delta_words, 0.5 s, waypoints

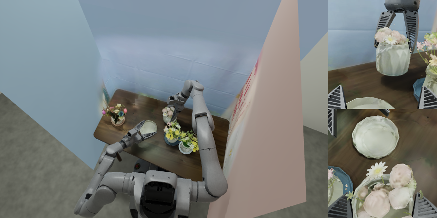R 74 1266 724, -37 93 -10, -28 -1 96, 101. L -74 1294 628, 70 26 66, 69 0 -73, 119. Camera 1384, 2 85 52, 100 -2 0

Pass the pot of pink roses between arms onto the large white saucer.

R left 28 down 3 near 7 tipaway 0 close 5 L open 1
